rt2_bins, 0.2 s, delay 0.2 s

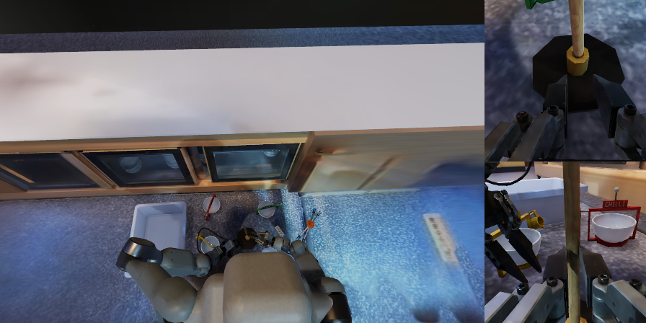R 334 -13 137, 35 93 -13, 94 -35 2, 11. L 299 42 92, 45 -65 -61, -82 -57 0, 22. Camera 37 43 1508, 50 -3 -87, -5 -100 1

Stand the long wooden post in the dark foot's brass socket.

0 128 128 127 128 128 128 255 128 128 128 128 128 128 198
